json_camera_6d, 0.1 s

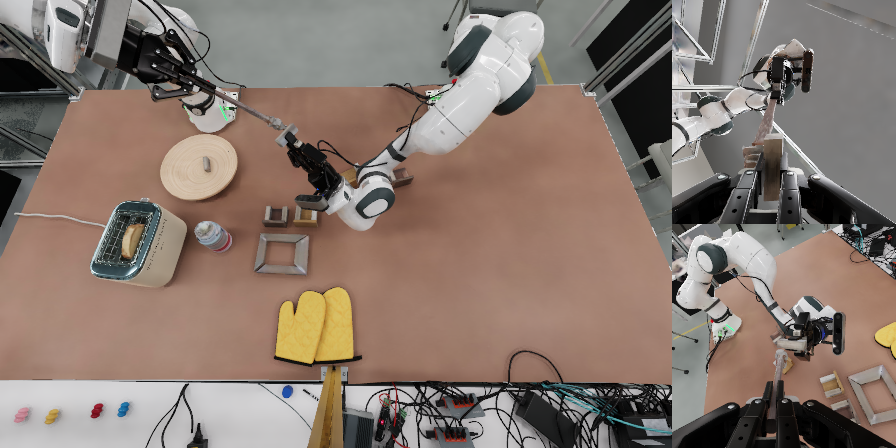R -255 -270 525, 72 17 67, -22 98 -2, 8. L -115 -207 639, -58 -58 -57, 63 12 -77, 17. Camera 931, -1 -35 -94
{"right": {"position": [-0.255, -0.270, 0.525], "rotation": [0.660, 0.134, -0.739, -0.216, 0.976, -0.017], "gripper": 0.008}, "left": {"position": [-0.115, -0.207, 0.639], "rotation": [-0.508, 0.809, -0.296, 0.633, 0.118, -0.765], "gripper": 0.017}}

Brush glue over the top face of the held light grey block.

{"right": {"position": [-0.249, -0.282, 0.514], "rotation": [0.627, 0.121, -0.770, -0.180, 0.984, 0.008], "gripper": 0.000}, "left": {"position": [-0.115, -0.208, 0.639], "rotation": [-0.509, 0.809, -0.294, 0.632, 0.119, -0.766], "gripper": 0.000}}
